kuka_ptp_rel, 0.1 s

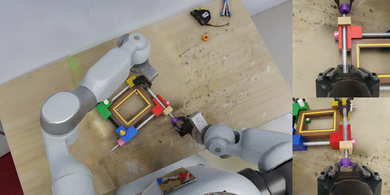R joints -88 41 -13 123 57 -30 41, 250 -137 48, 47 20 -86, 26 -96 -8, 30. L joints -1 -90 78 -52 0 -19 68, 419 -92 46, -25 -7 -97, -27 96 0, 13. Camera 145 41 1239, 20 -9 -98, -42 -91 0

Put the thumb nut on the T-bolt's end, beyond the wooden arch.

R: PTP_REL {A1 0.77, A2 0.01, A3 0.07, A4 -0.29, A5 0.19, A6 -0.66, A7 -0.50}
R: GRIP(0.0)
L: GRIP(0.0)
